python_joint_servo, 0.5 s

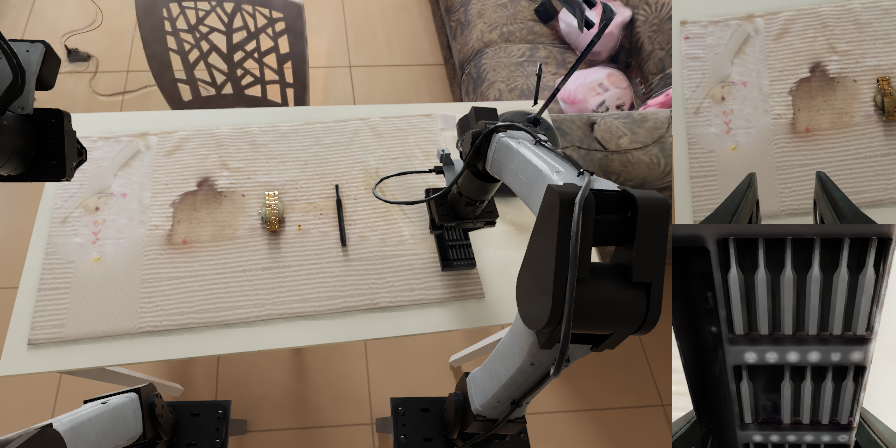R joints -3 107 71 -55 1 -8, 326 -251 40, -3 -1 -100, 7 -100 0, 62. L joints 13 78 100 -83 6 11, 282 278 323, 50 1 -87, 1 -100 0, 29. Camera 3 -2 728, 43 -5 -90, -2 -100 5
right.servo_j([-0.055, 1.876, 1.244, -0.965, 0.010, -0.132])
right.gripper.move(0.062)
left.servo_j([0.222, 1.358, 1.742, -1.447, 0.102, 0.191])
left.gripper.move(0.029)

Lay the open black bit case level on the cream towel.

right.servo_j([0.131, 1.959, 1.386, -1.011, 0.008, 0.070])
right.gripper.move(0.022)
left.gripper.move(0.030)
